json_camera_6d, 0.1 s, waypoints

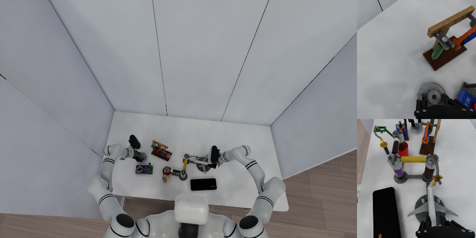R 200 278 1289, -36 36 86, 20 -87 45, 27. L -257 249 1349, 27 27 92, 55 74 -38, 42. Camera 1349, -1 -46 -89
{"right": {"position": [0.200, 0.278, 1.289], "rotation": [-0.911, -0.334, -0.243, 0.201, -0.872, 0.447], "gripper": 0.027}, "left": {"position": [-0.257, 0.249, 1.349], "rotation": [0.787, -0.615, -0.050, 0.554, 0.740, -0.381], "gripper": 0.042}}

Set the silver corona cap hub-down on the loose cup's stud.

{"right": {"position": [0.207, 0.275, 1.279], "rotation": [-0.911, -0.336, -0.240, 0.203, -0.870, 0.449], "gripper": 0.026}, "left": {"position": [-0.255, 0.251, 1.353], "rotation": [0.794, -0.606, -0.045, 0.546, 0.745, -0.384], "gripper": 0.042}}
